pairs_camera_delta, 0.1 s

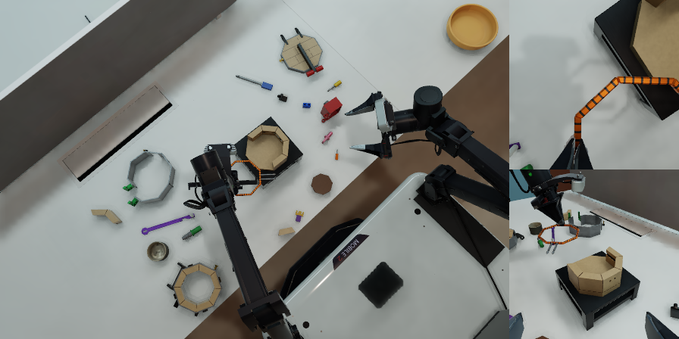R 249 -100 1014, -96 14 24, -9 -97 23, 88. L -78 27 1069, 2 -12 99, 100 -4 -2, 4. Camera 1200, -2 -22 -98

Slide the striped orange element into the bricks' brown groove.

R: position x=+0 y=+0 z=+0 | L: position x=+7 y=-12 z=-8 rotation rx=+0.4 ry=-2.6 rz=-11.7 grip=-4
